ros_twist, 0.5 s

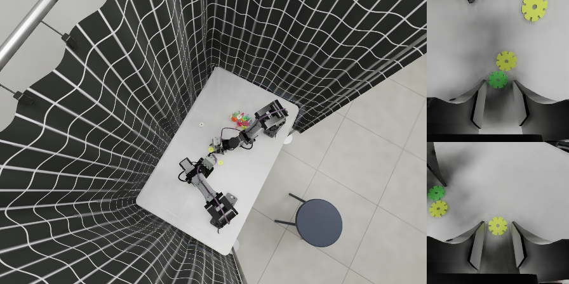R 245 43 18, 72 60 -35, 64 -77 0, 44. L 220 181 18, -9 -48 -87, -99 15 2, 44. Camera 118 252 1385, 10 -18 -98, -85 -52 1

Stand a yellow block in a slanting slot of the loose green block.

right_twist: {linear: {x: 0.011, y: 0.018, z: 0.053}, angular: {x: 0.14, y: -0.07, z: -0.01}}
right_gripper: {position: 0.000}
left_twist: {linear: {x: 0.007, y: -0.007, z: 0.021}, angular: {x: -0.04, y: -0.03, z: 0.00}}
left_gripper: {position: 0.000}
